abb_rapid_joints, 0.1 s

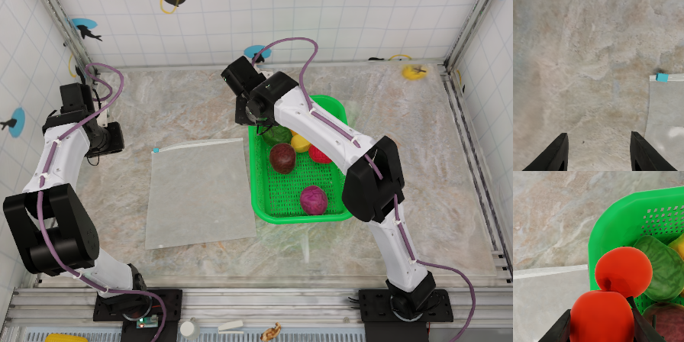R joints 43 127 124 -59 15 42, 424 31 177, 52 11 -85, -1 -99 -14, 32. L joints 13 90 69 -43 0 1, 365 396 143, 44 11 -89, 23 -97 0, 34. Camera -177 -10 947, 50 4 -87, 1 -100 -4
T_ROB_R: MoveAbsJ [43.2,127.2,124.0,-58.7,15.2,41.9], vmax, fine, tool0;
T_ROB_R: g_MoveTo 31.9;
T_ROB_L: MoveAbsJ [12.9,89.5,68.7,-42.6,-0.1,0.7], vmax, fine, tool0;
T_ROB_L: g_MoveTo 34.0;

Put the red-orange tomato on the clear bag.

T_ROB_R: MoveAbsJ [54.9,128.9,124.1,-53.8,32.3,42.2], vmax, fine, tool0;
T_ROB_R: g_MoveTo 8.6;
T_ROB_L: g_MoveTo 33.7;
